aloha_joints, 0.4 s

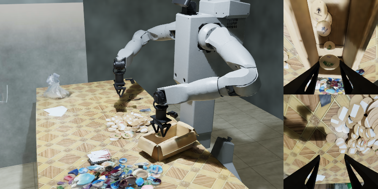R joints -56 -67 81 114 31 33 73, 451 -273 153, 0 0 -100, 12 99 0, 65. L joints 44 73 -75 -119 -36 -24 68, 396 297 117, 1 -1 -100, -26 96 -1, 53. Camera 1023 1691 894, -33 -88 -34, -94 35 0
[0.765, 1.280, -1.306, -2.077, -0.625, -0.420, 1.193, 0.59, -0.983, -1.164, 1.405, 1.993, 0.543, 0.580, 1.269, 0.72]

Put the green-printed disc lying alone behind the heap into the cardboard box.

[0.714, 1.206, -1.349, -1.966, -0.714, -0.414, 1.117, 0.47, -0.983, -1.164, 1.405, 1.993, 0.543, 0.580, 1.269, 0.73]
